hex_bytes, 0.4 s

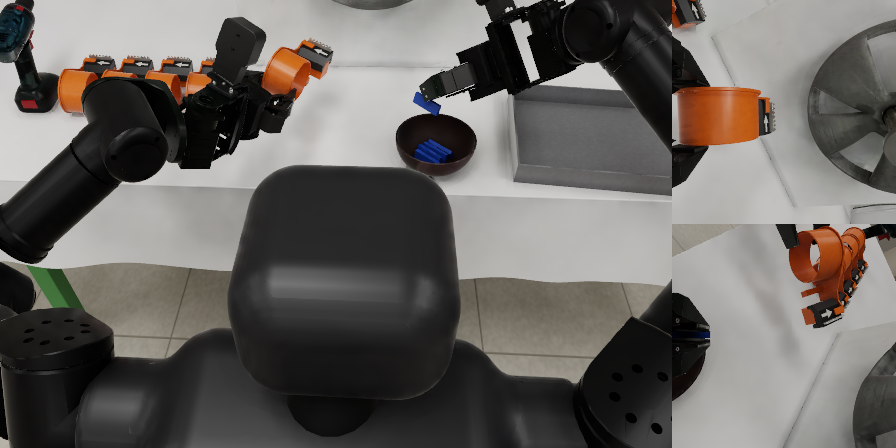R 139 555 792, -64 63 44, 69 22 69, 5. L -103 558 807, 38 29 88, 86 25 -45, 47. Camera 685, -1 74 68, 100 2 0

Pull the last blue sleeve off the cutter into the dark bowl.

5AB8C391B81874C81DFFF73267A8C49D97E26A0FF0
